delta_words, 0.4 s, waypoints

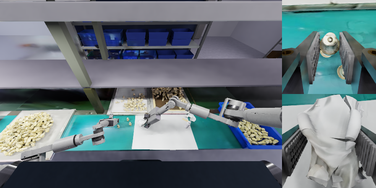R 21 742 373, -51 86 6, 12 0 99, 50. L -219 740 398, 1 83 56, 100 0 -2, 21. Base. Camera 818, 0 73 69, 100 0 0

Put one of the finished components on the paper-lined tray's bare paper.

R right 23 up 24 near 53 ccw 3 tipright 2 close 4 L left 1 up 2 away 148 tipaway 1 close 4 B500500500
